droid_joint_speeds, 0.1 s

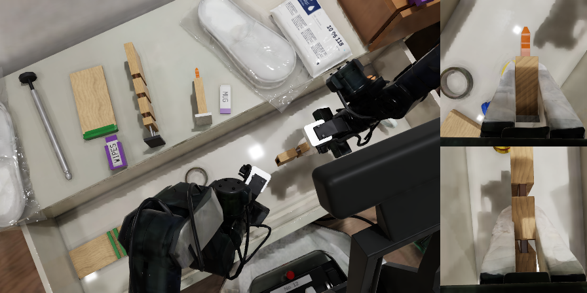R joints 19 117 -56 -12 26 -74, 306 -117 -3, -3 59 -80, 100 1 -3, 18. L joints -39 131 -39 -66 8 30, 274 42 -51, 33 -44 -83, -81 -59 -1, 18. Camera 251 119 762, 17 -7 -98, -40 -92 0

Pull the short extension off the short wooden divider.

[-0.12, -0.28, 0.43, -0.38, -0.12, 0.57, 1.00, -0.07, 0.24, -0.20, -0.30, 0.43, -0.48, 1.00]
